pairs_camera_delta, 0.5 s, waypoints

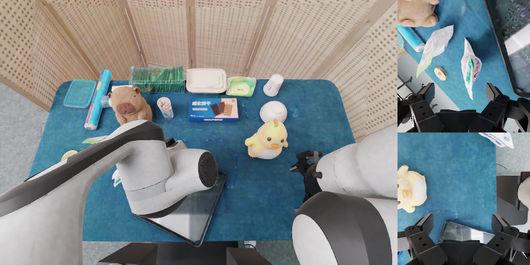R 238 137 446, 1 39 92, -8 92 -39, 85. L -201 114 601, -67 13 73, 47 83 29, 76. Camera 765, 0 -36 -93

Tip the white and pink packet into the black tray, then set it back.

L: position x=-1 y=+6 z=-5 rotation rx=-2.0 ry=-0.5 rz=+0.2 grip=+1
